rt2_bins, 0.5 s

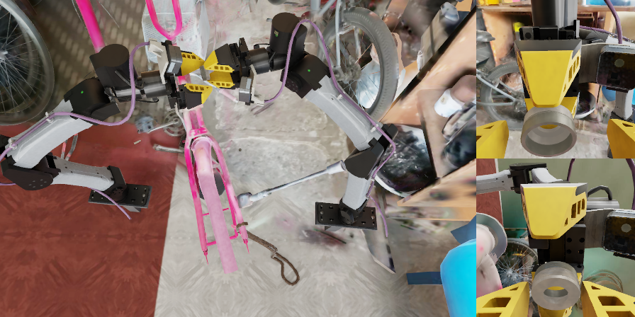R 175 67 683, -36 93 -1, 1 2 100, 33. L 164 81 681, 34 -94 -4, -94 -34 0, 66. Camera -264 -29 1221, 40 2 -92, 9 -100 2

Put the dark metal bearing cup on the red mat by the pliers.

0 128 128 129 129 127 128 255 128 127 128 128 128 128 74
